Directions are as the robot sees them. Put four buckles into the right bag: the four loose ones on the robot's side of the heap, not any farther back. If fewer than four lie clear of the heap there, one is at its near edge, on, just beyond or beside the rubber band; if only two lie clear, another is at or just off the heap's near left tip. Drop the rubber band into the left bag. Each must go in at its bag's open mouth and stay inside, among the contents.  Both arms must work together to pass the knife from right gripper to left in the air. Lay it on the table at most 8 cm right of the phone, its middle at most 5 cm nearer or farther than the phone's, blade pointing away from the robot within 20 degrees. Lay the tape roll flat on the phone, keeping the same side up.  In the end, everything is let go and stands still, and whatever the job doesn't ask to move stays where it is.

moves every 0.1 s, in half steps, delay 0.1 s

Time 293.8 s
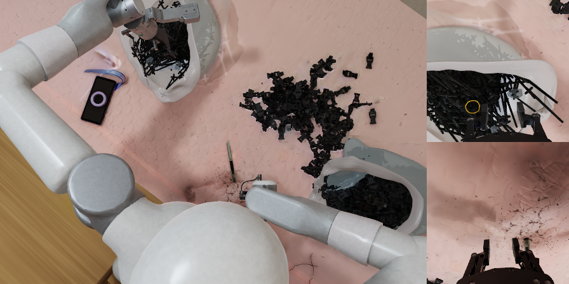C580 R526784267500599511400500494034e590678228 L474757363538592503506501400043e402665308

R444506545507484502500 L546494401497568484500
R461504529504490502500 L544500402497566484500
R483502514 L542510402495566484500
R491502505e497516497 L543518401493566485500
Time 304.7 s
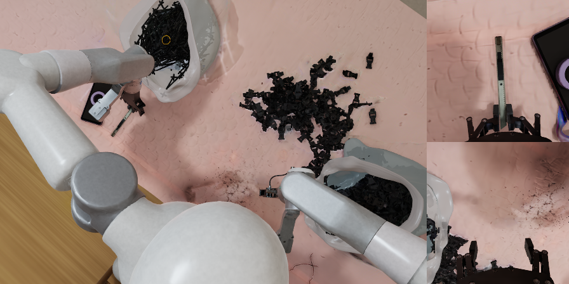C580 R547761260500600499401500510070e601658214 L434793331482596478424500564011e407671312

L492528496
L493518498
L493512498
Re498486504 L494506499501502502514
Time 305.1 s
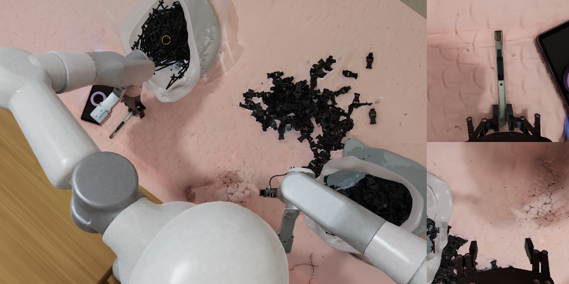C580 R547761260500600499401500510070e601658214 L434796330482596478424500564011e409672314

Re497486503 L496504501501502502514
L497502500500502500511
hold
hold
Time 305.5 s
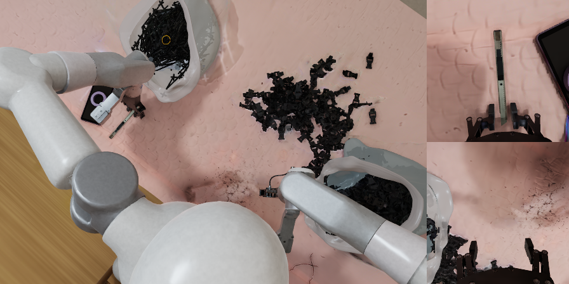C580 R547761260500600499401500510070e601657215 L434797330482596478424500565023e409673314

L496500501
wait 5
L500492500
L503484503
L512466498502496499500
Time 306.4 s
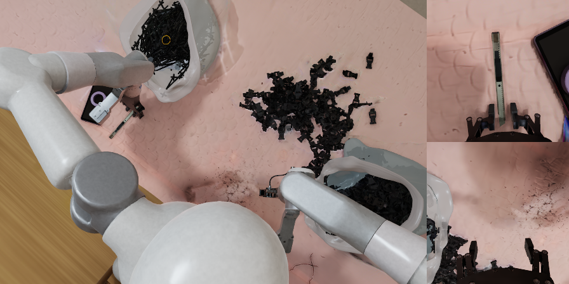C580 R547761260500600499401500510070e601657215 L433796330481596478424500565023e408671313

L517450496505492496500
L520432484508488494500
L525420474511486491500
L526424471512484490540
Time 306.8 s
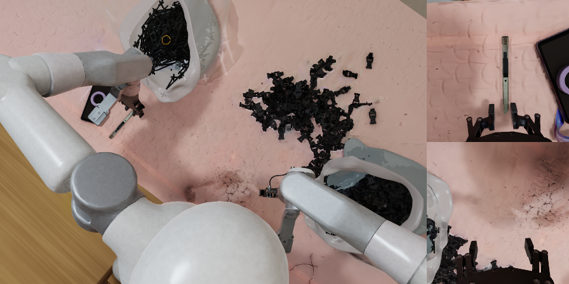C580 R547761260500600499401500510070e601657215 L436783327485597481419499559023e401666307

L524432470512484490540
L517450476509488492535
L513466484506494495516
L509484495503498497506
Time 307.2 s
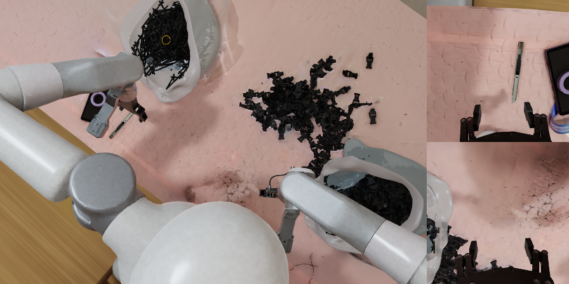C580 R547761260500600499401500510070e601657215 L439772322491599487414499551069e393661299

L507494499
L504498502
L504498502
L504498502
L504498502
hold
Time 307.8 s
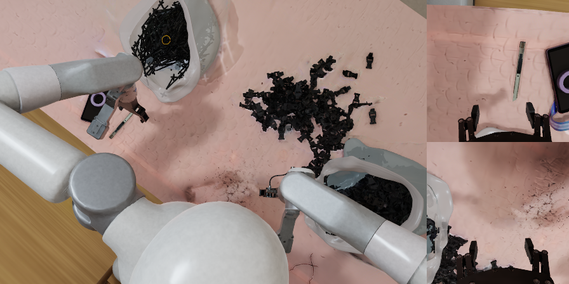C580 R547761260500600499401500510070e601657215 L439772322491599487414499551070e392660298

hold
hold
hold
hold
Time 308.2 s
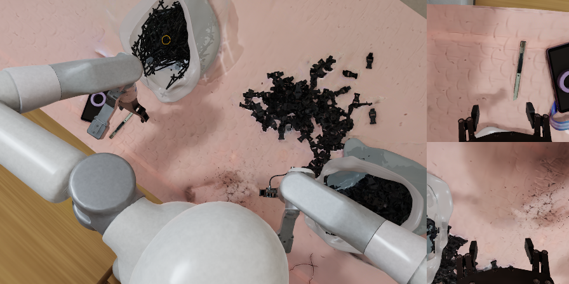C580 R547761260500600499401500510070e601657215 L440772322492599487414499551070e392660298

hold
hold
hold
hold
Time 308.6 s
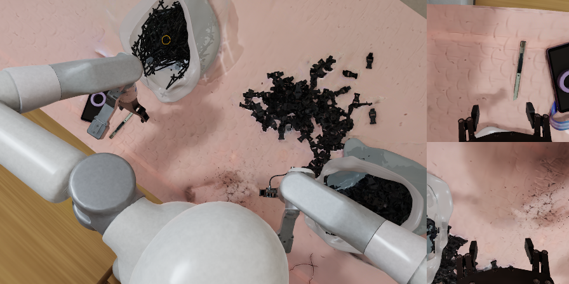C580 R547761260500600499401500510070e601657215 L440772322492599487414499551070e392660298

hold
hold
hold
hold
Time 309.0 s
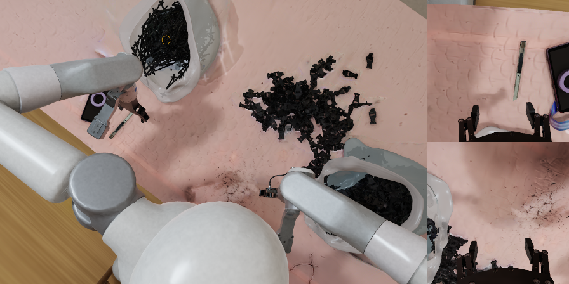C580 R547761260500600499401500510070e601657215 L440772322492599487414499551070e392660298

done
